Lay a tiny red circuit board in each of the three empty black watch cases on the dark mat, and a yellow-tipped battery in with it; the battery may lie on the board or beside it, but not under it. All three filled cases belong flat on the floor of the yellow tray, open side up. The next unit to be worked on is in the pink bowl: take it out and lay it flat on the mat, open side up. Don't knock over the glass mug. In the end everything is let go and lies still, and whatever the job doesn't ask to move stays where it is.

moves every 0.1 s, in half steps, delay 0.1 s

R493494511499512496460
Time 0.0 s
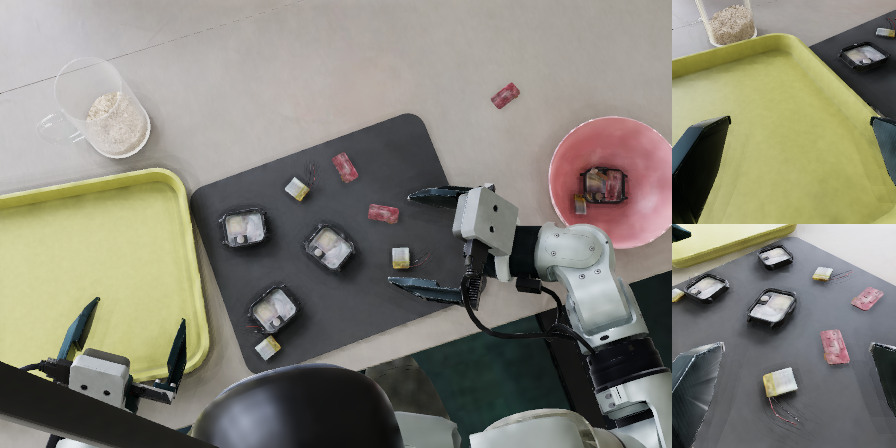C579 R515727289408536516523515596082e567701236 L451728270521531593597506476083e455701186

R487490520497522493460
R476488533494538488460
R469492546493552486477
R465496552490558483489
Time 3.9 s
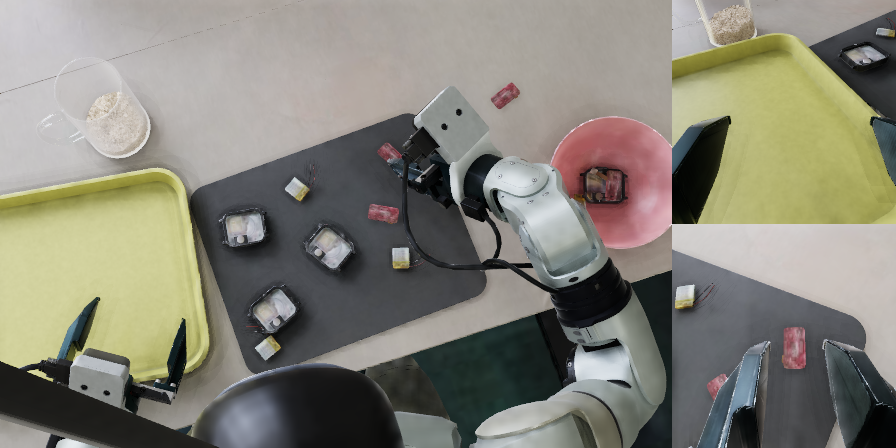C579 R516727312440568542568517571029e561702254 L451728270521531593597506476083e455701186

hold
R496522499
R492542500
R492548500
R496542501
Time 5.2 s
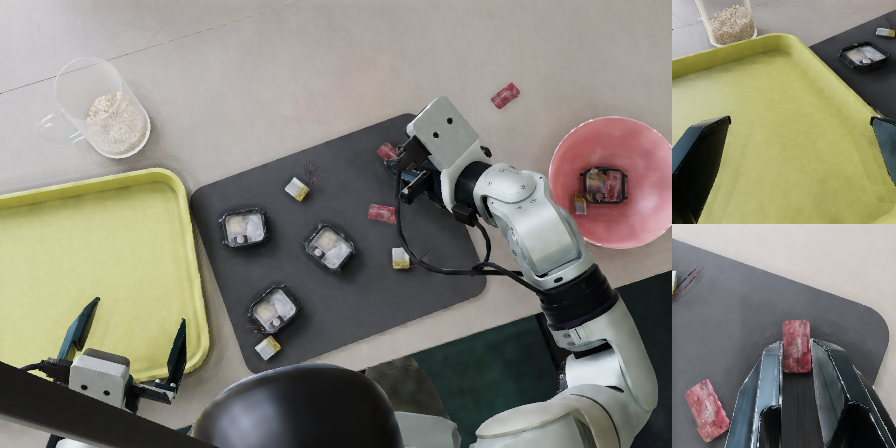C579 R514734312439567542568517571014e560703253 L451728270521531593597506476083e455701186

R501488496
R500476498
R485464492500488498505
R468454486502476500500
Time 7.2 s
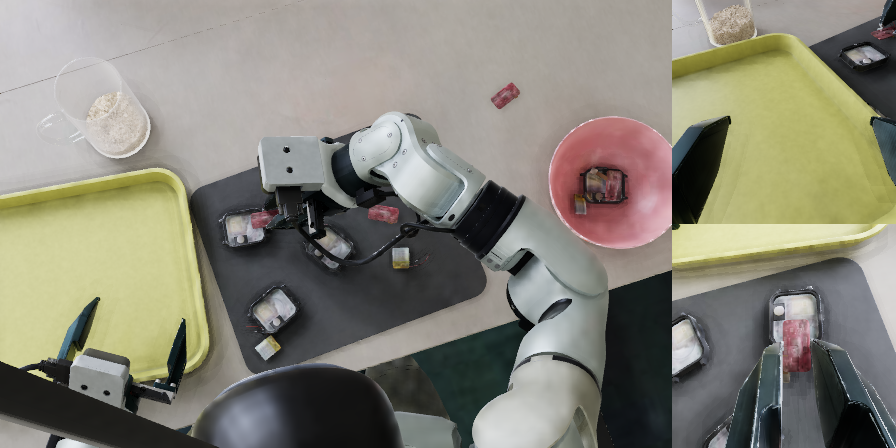C579 R482729294430567476485518597014e547695274 L451728270521531593597506476083e455701186

R498496501
hold
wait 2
R482508498502498500500
R464518494
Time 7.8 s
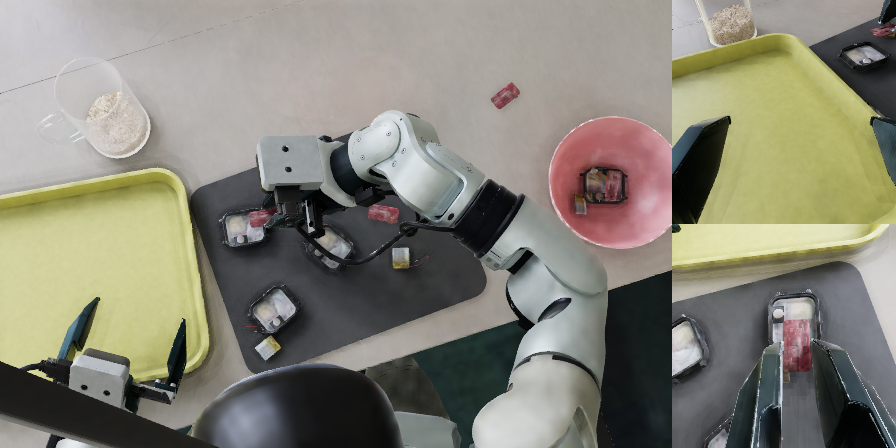C579 R481728295430567476484518597014e546695274 L451728270521531593597506476083e455701186

R464522494
R481524495501498496500
R494518499
R496514499
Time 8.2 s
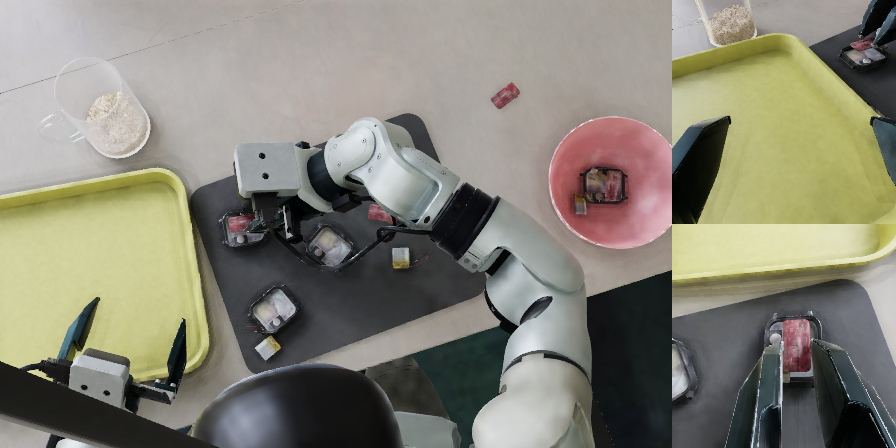C579 R476731294430567476483517597014e542696274 L451728270521531593597506476083e455701186

R499510498
R499506498
R500504498
R500504498
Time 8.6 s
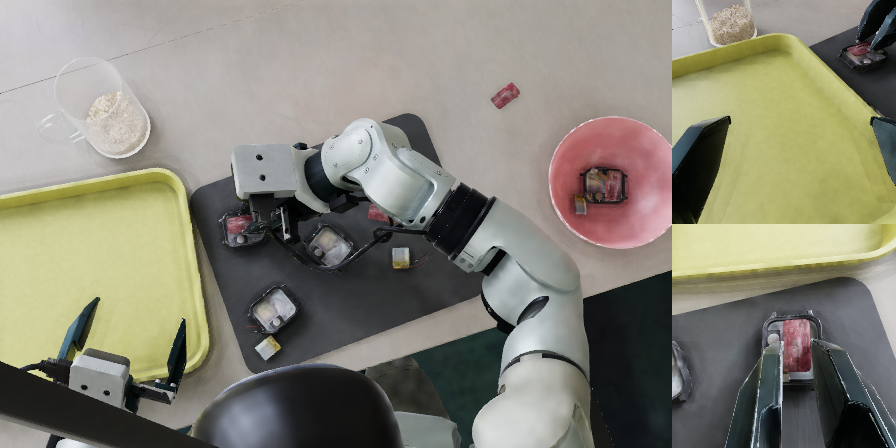C579 R476732294430567476483517597014e542696274 L451728270521531593597506476083e455701186

R500504498500498500514
R500504498500500500510
R500500498500500500506
R500498498
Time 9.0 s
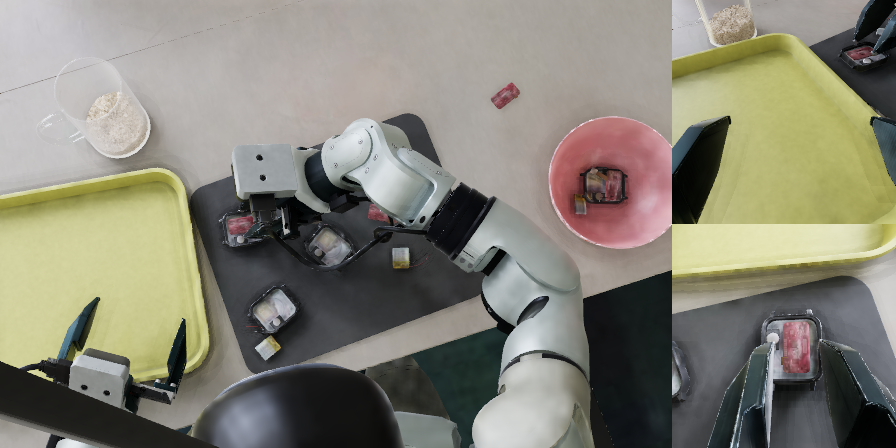C579 R476732294430567476483517597024e542696274 L451728270521531593597506476083e455701186

R500488498
R502480500
R524472512501510496500
R542466522499518494500
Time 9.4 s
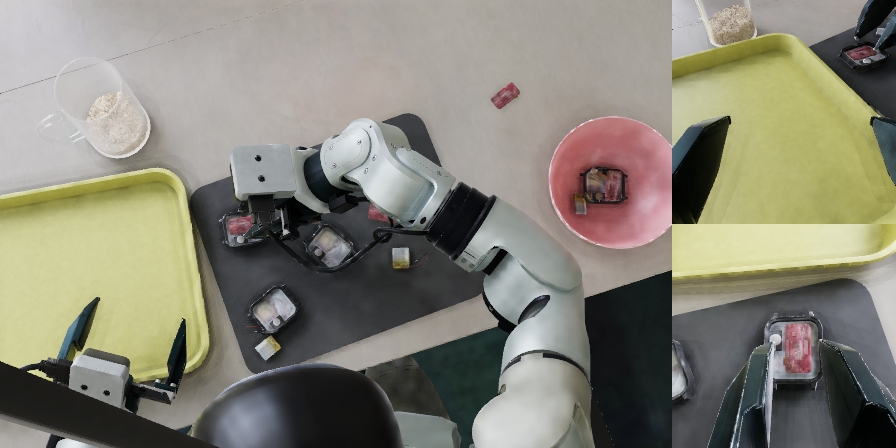C579 R476731294431568476483516597024e543695274 L451728270521531593597506476083e455701186

R580470543501536488520
R604478555500548484520
R623486563500556482512
R622488565500556482500
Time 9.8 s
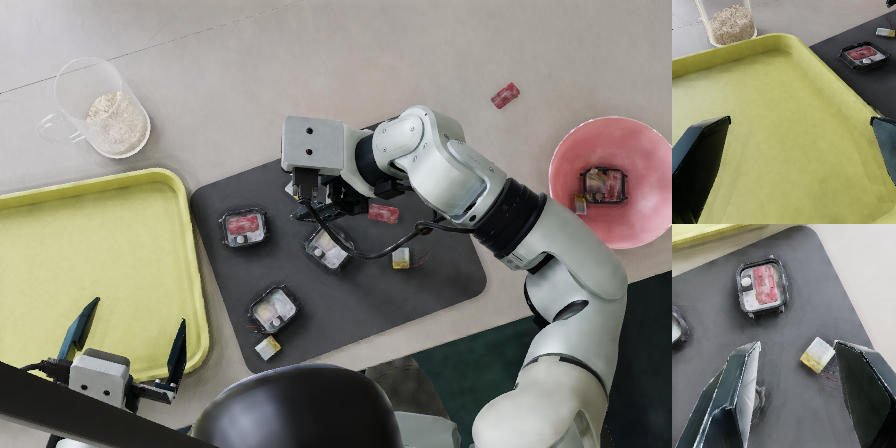C579 R491727301434575491505516599041e552692273 L451728270521531593597506476083e455701186

R624494568498556481500
R625498570496556481500
R629502571492558480500
R636506571490560479500
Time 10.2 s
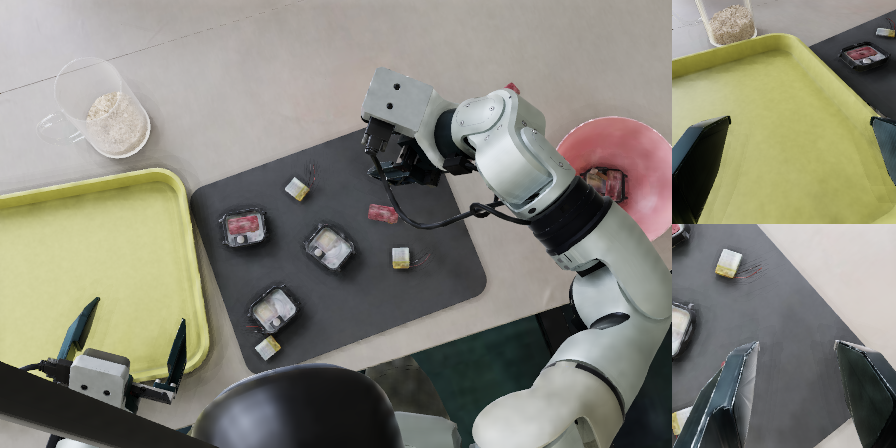C579 R513727312445583510538514592042e560689271 L451728270521531593597506476083e455701186

R637508571490560481500
R639510573490560481500
R619510561490552483500
R604514547489544485500
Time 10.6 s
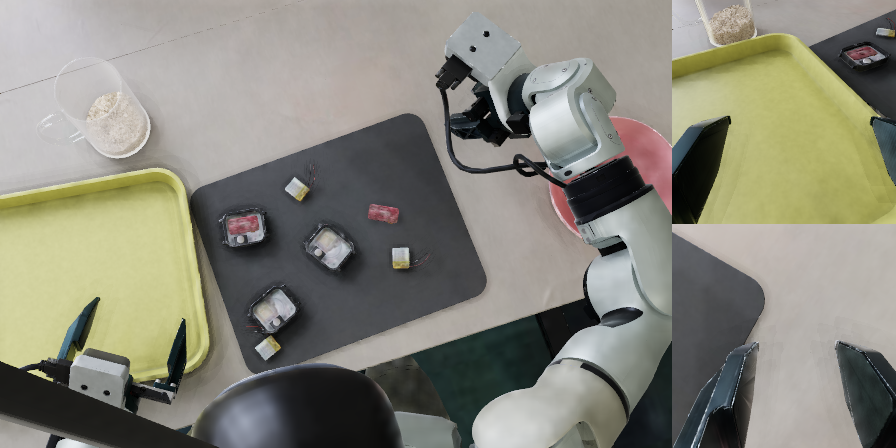C579 R534728324460589522567513573042e561684272 L451728270521531593597506476083e455701186

R567514522492526490500
R536510506495512495500
R515504499
R508500500
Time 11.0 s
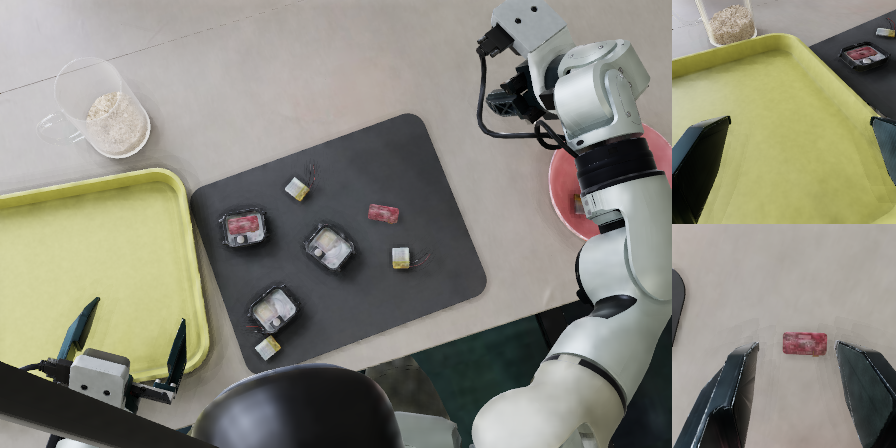C579 R543729328467591524578512562042e559682275 L451728270521531593597506476083e455701186

R508500502
R508500502
R506500501
R504498501
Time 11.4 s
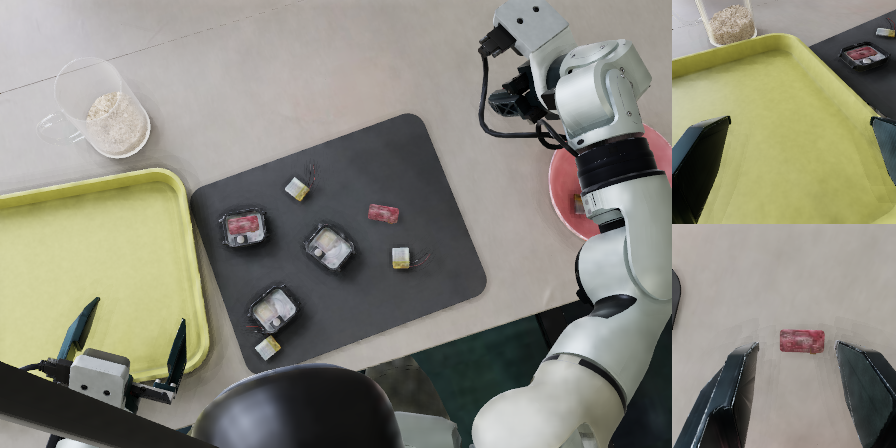C579 R544730328468592523578512562042e559682275 L451728270521531593597506476083e455701186

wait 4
R501516502
R501530504500498500500
R501536504
R500534502
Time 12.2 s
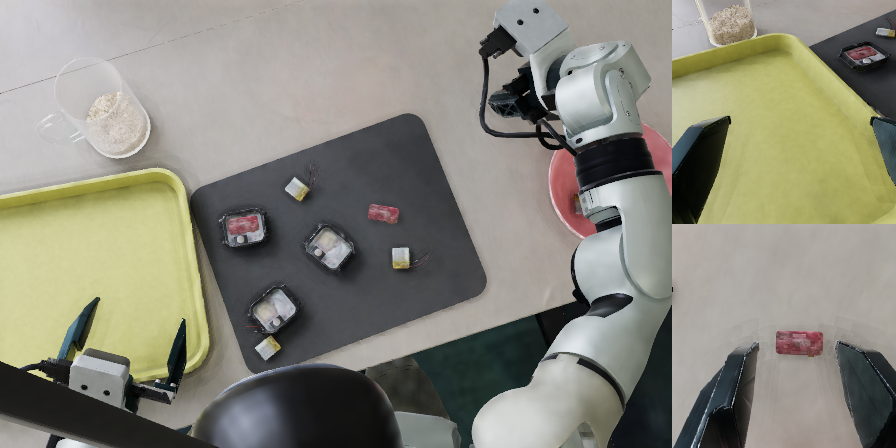C579 R544732329467592523578512562042e558683275 L451728270521531593597506476083e455701186

R500524502
R500520500
R502514499
R499510498
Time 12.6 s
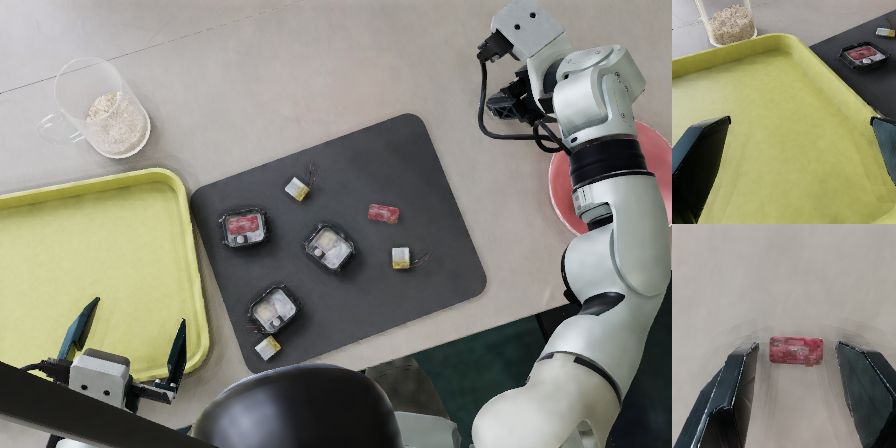C579 R544735330467591524577512562042e557684275 L451728270521531593597506476083e455701186

R499510496498500500480
R497510495498500500480
R497504493498498500487
R497498493498498500494
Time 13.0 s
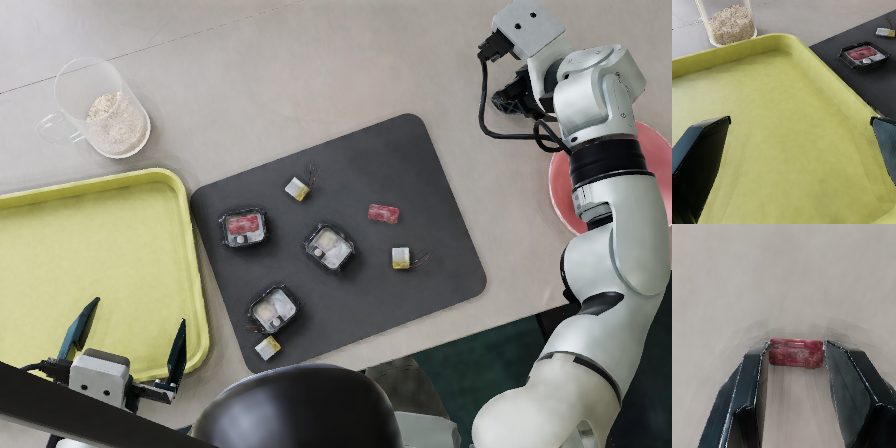C579 R545735330467591524577511562029e557684275 L451728270521531593597506476083e455701186

R497488493498500500494
R501478496498500500494
R488470489498488501504
R476468480500474502500
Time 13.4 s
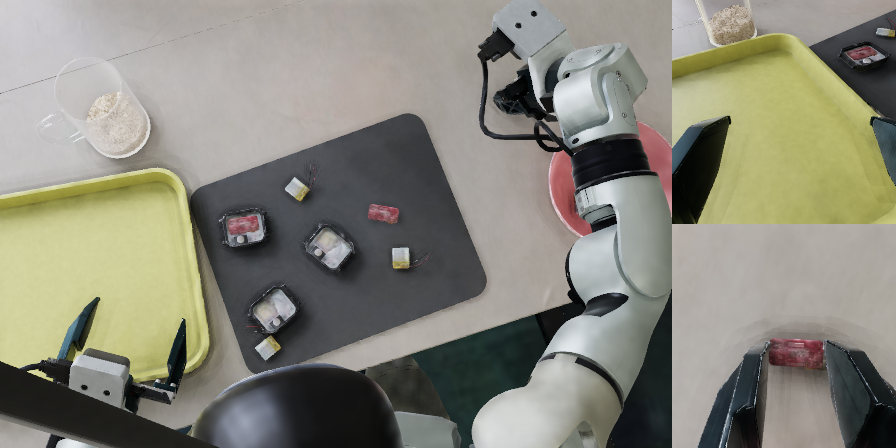C579 R545733329468592523577511563029e558683275 L451728270521531593597506476083e455701186

R455470465500452502500
R440478451500438502500
R431488443500428500500
R431490443500426500500
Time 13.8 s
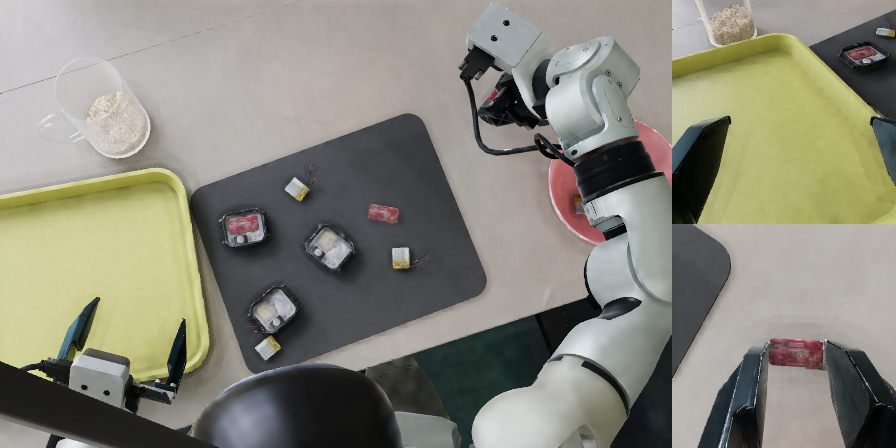C579 R537728323462592513557512581029e560681274 L451728270521531593597506476083e455701186

R433492443500426500500
R435494444500426500500
R435494444501426502500
R437496444501426502500
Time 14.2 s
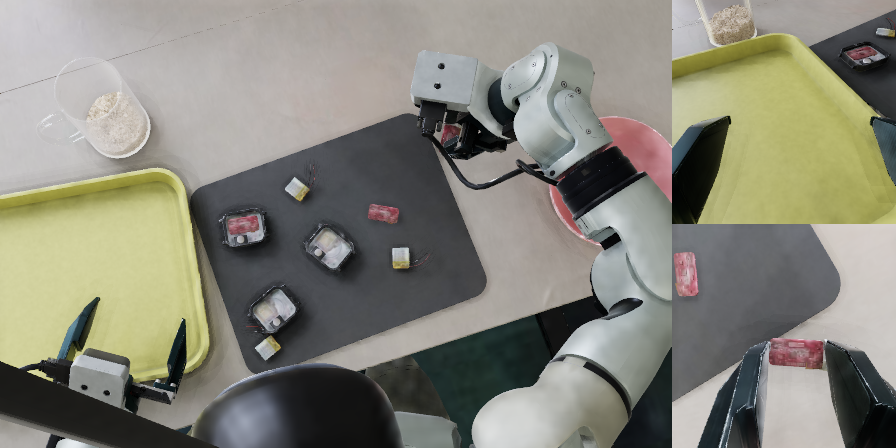C579 R526727314460592495517513598029e561681274 L451728270521531593597506476083e455701186

R433498443501426502500
R435496444501426502500
R435498444500426500500e472488522
R437500444500426500500e465486525
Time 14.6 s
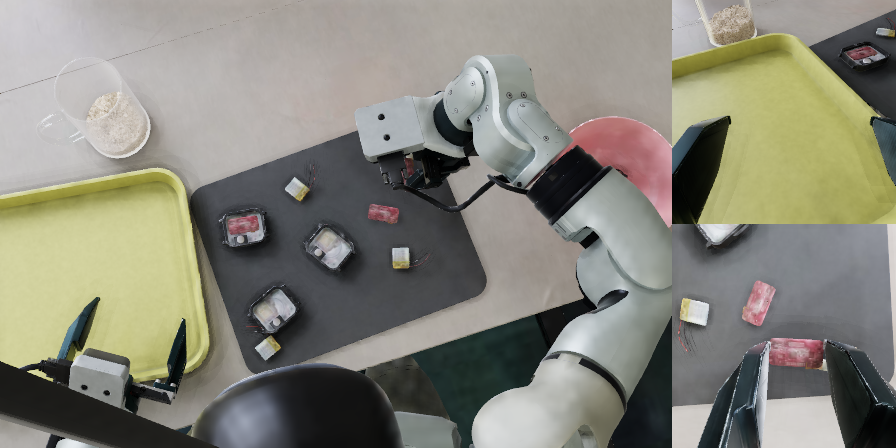C579 R515727304466592479474512596029e557682276 L451728270521531593597506476083e455701186

R438506438498426501500
R437510434495426503500
R448506449498438501500
R458506461500448500500e459488519
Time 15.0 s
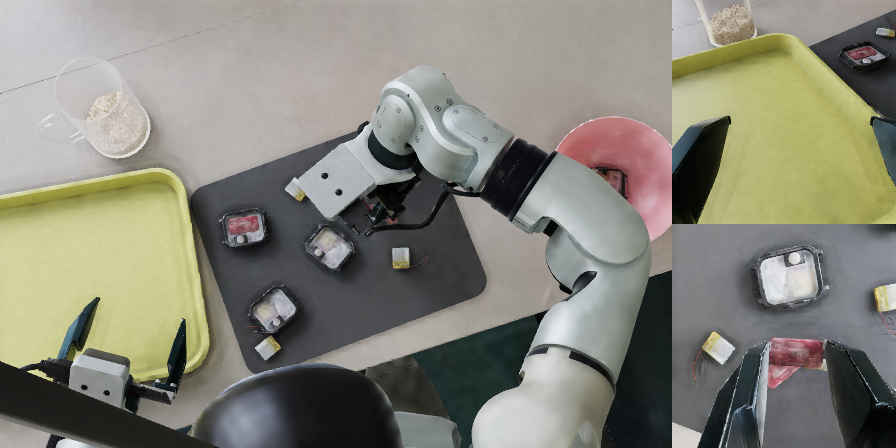C579 R504727294477591466435512575029e551680280 L451728270521531593597506476083e455701186

R478504479500470500500e476486513
R489502485498486501500
R494502492
R493498496
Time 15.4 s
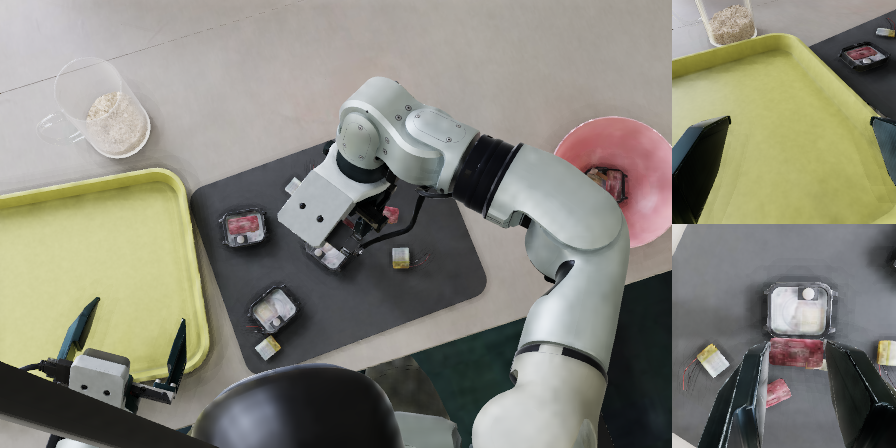C579 R501728291485592463423513563029e546679282 L451728270521531593597506476083e455701186

R493496496
R493496496
R492496498
R494498499
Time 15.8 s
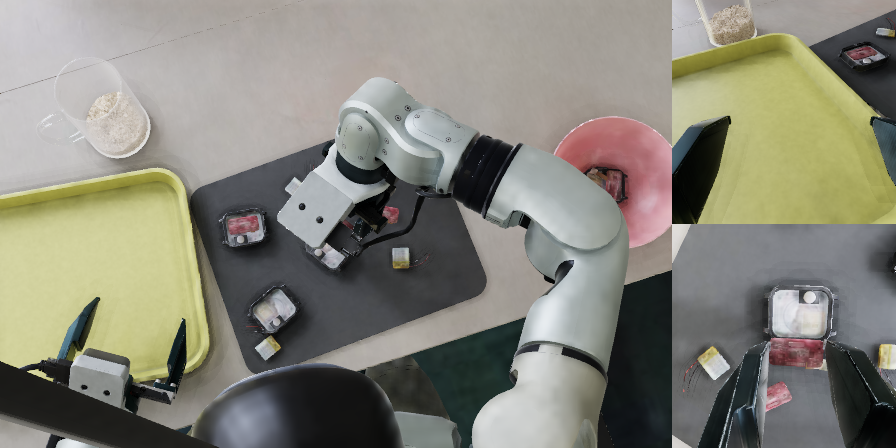C579 R501728291485591462423513562029e546679282 L451728270521531593597506476083e455701186

R496498501
hold
hold
hold
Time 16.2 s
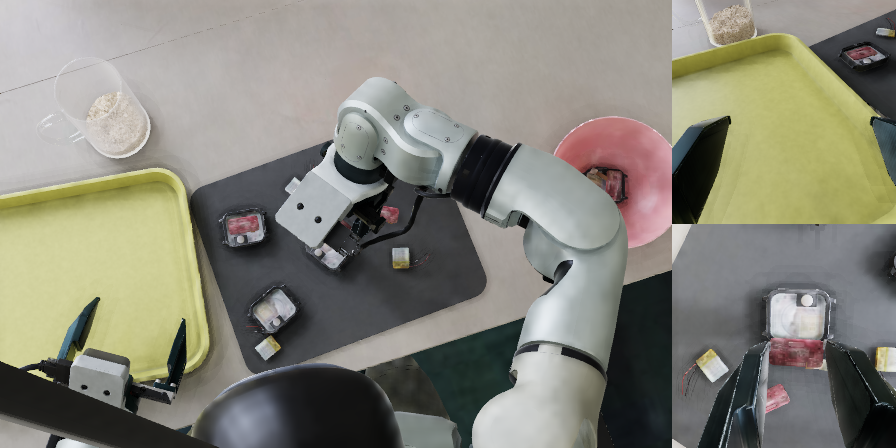C579 R500728291484591462423513562029e546679282 L451728270521531593597506476083e455701186

hold
R492508490
R484518480
R485522478
R493522484
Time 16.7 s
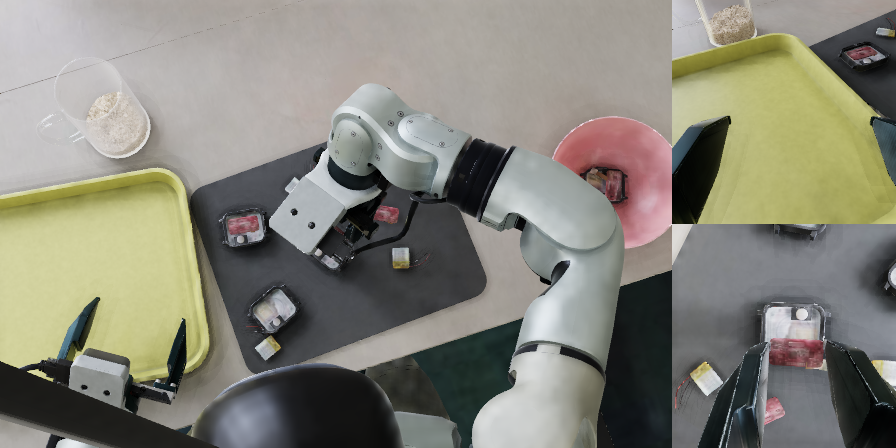C579 R498729289483591462422511562029e545680282 L451728270521531593597506476083e455701186

R500518492e495490505
R501514494e495484505
R505510495
R505508495
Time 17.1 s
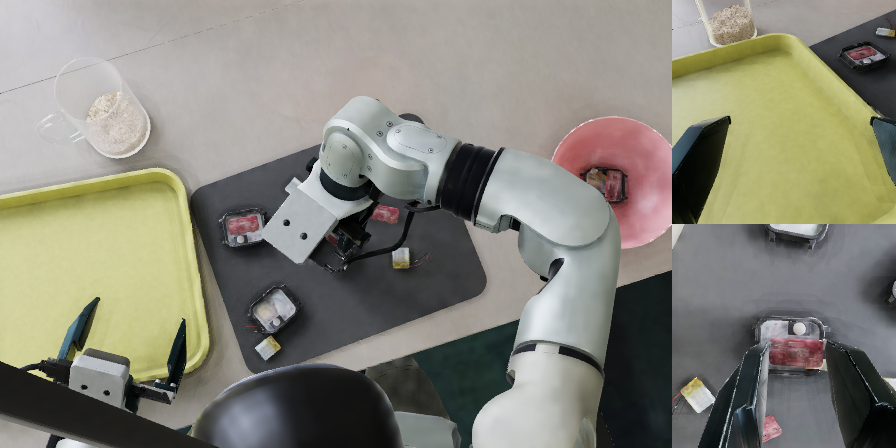C579 R496731288483591463422511562029e545679282 L451728270521531593597506476083e455701186

R506506499
R504504501
R504502501500500498514
R504502501500500498510
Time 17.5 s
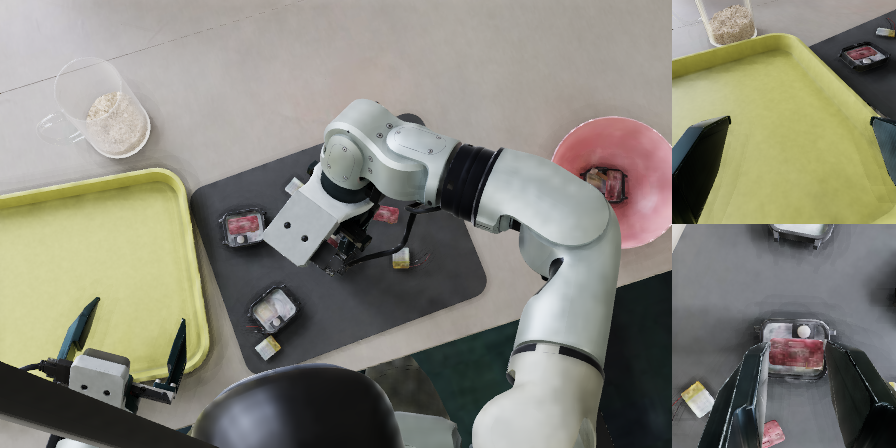C579 R497732287484591462423512562030e544679282 L451728270521531593597506476083e455701186

R502498500500500498506e497484505
R502496500e497480505
R502488499
R501484494
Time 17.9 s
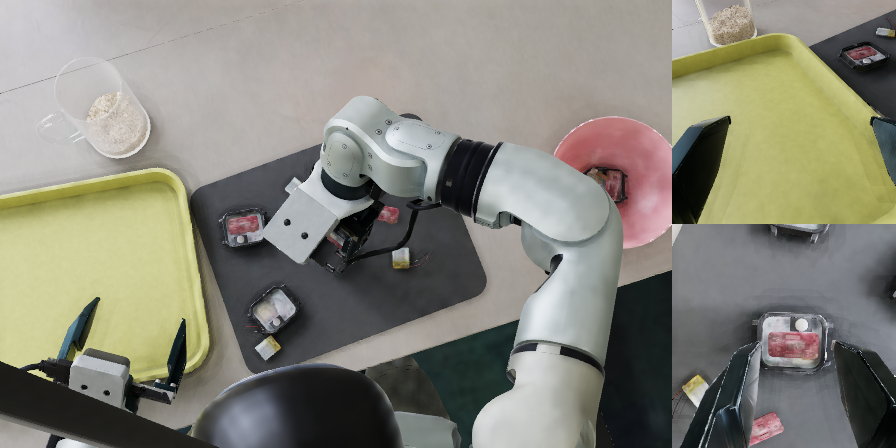C579 R497731288484592463423512562039e545676283 L451728270521531593597506476083e455701186

R506472499495512503500
R511468507493524504500
R519472515490546508490
R521482515487558511490
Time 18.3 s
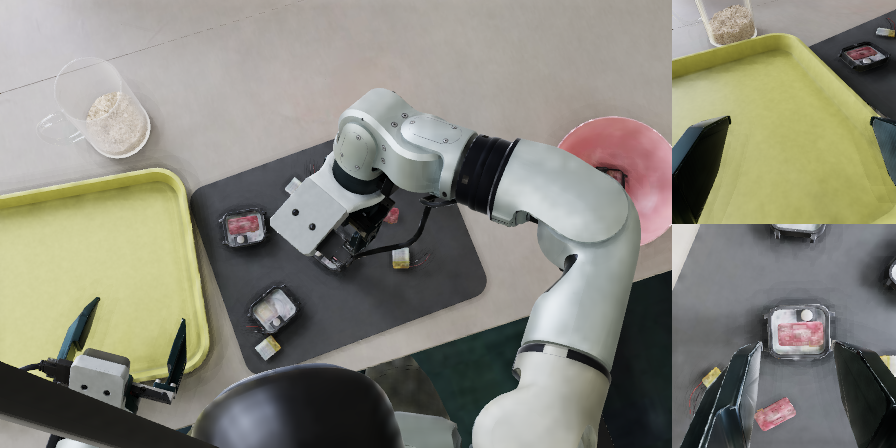C579 R499727289480591463429513569037e548674282 L451728270521531593597506476083e455701186

R527490518487568513493
R524494520488570516500
R526498522490570518500
R526500522492570519500
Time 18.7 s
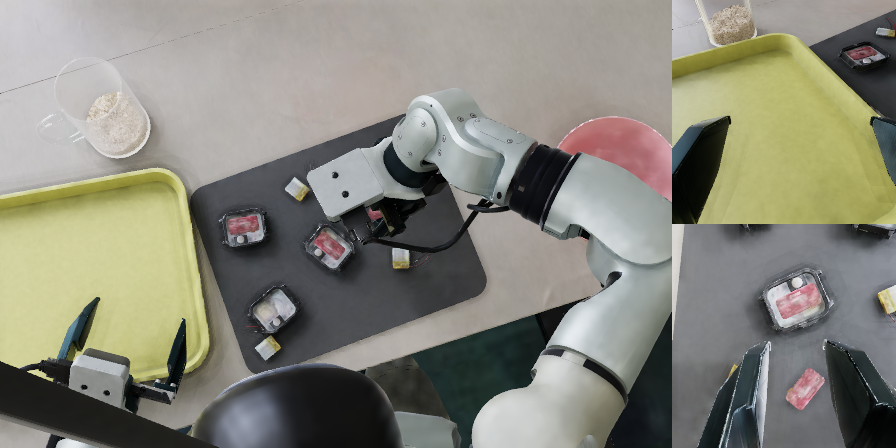C579 R505726292460586469461515591029e558674278 L451728270521531593597506476083e455701186

R526502522494570519500
R526502522495570519500
R522504520498560518500
R516504518498548516500
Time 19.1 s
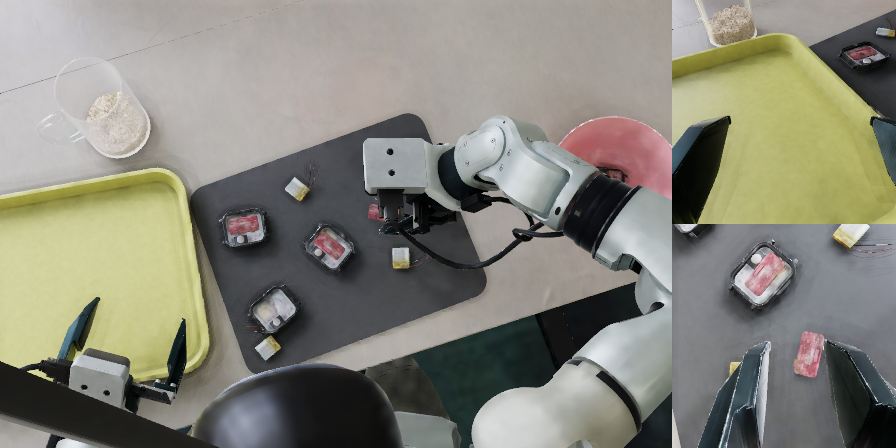C579 R511728295442580487500517599029e566674271 L451728270521531593597506476083e455701186

R505500513502528511500
R500496508501512506500
R497496503
hold
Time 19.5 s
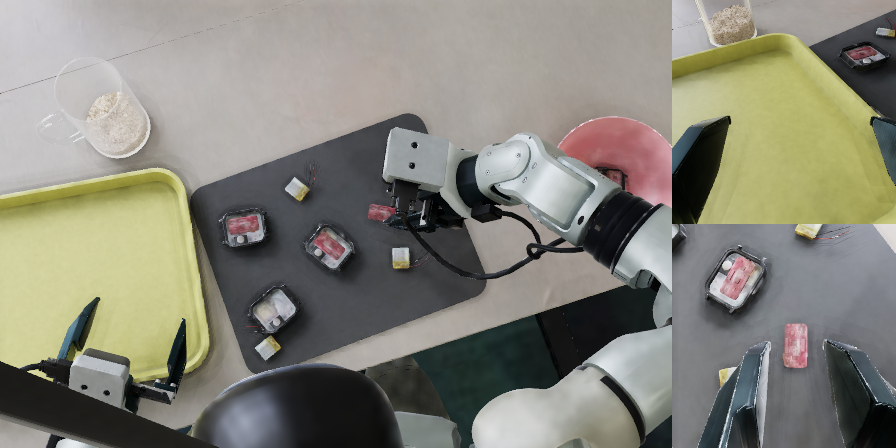C579 R513729297436577497516517597029e569674267 L451728270521531593597506476083e455701186

hold
hold
hold
hold
hold
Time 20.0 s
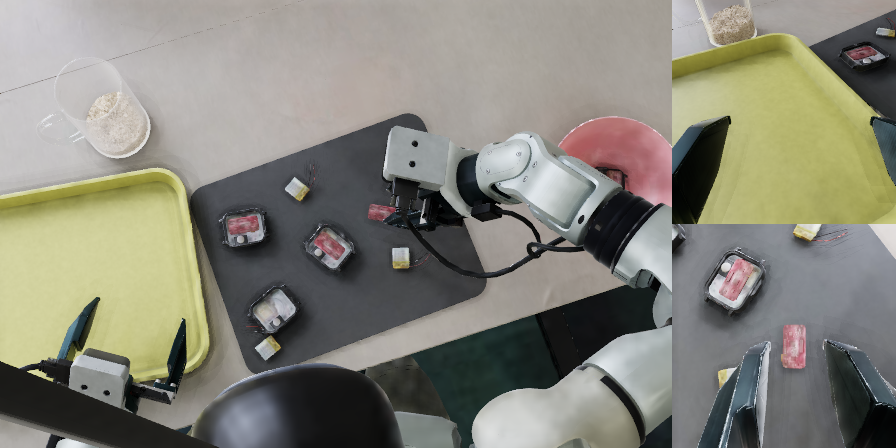C579 R513729298436577497516517597029e569674267 L451728270521531593597506476083e455701186

R497516497
R493530496
R494536499
R502536500
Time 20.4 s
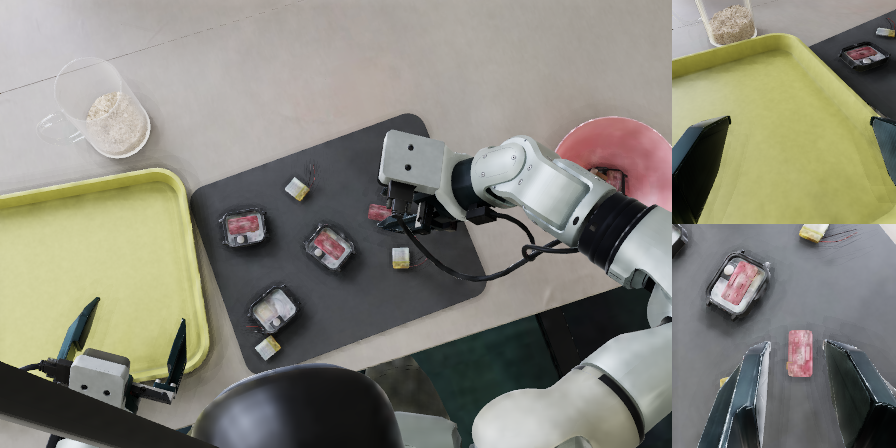C579 R511731297435576496515518597029e569676268 L451728270521531593597506476083e455701186

R504526501
R504520499
R504512499
R504508499
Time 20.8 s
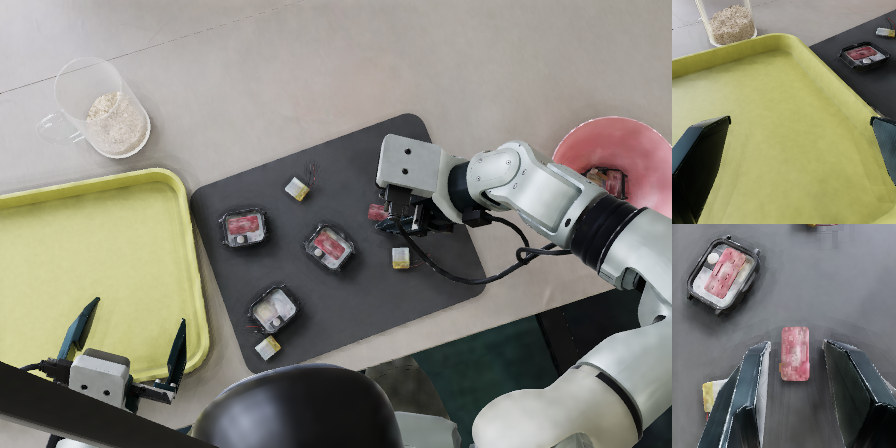C579 R511734297435576497516518597029e568678268 L451728270521531593597506476083e455701186

R503508497501500496481
R503508497501500496481
R503502495500498498488
R503498497500500498495
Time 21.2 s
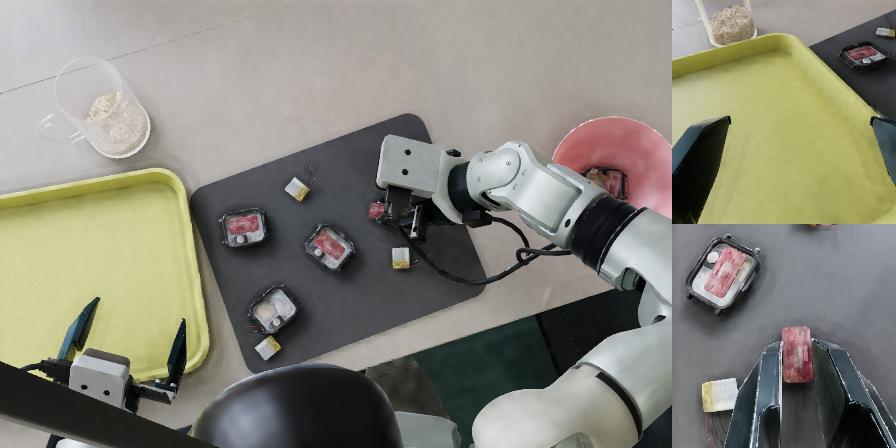C579 R511735297435576497516517597014e568678268 L451728270521531593597506476083e455701186

R503486497500500498495
R505476497499500498495
R490464489500488498504
R475458482500476500500
